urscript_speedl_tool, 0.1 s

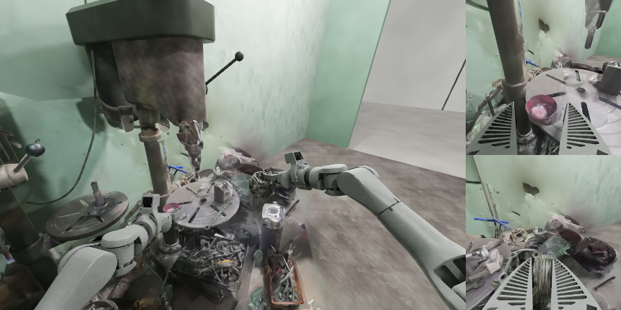R 173 440 738, -39 45 80, 91 2 42, 35. L -252 523 601, 1 43 90, 100 0 -1, 94. Base. Camera 545, 1 42 91, 100 -1 0

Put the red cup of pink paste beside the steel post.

speedl(in_tool([0.000, 0.000, 0.000, 0.00, 0.00, 0.00]), a=5) # right
rq_move(255) # right
speedl(in_tool([-0.011, 0.002, 0.027, 0.00, 0.00, 0.00]), a=5) # left
rq_move(53) # left
set_base([0.000, 0.000, 0.00])
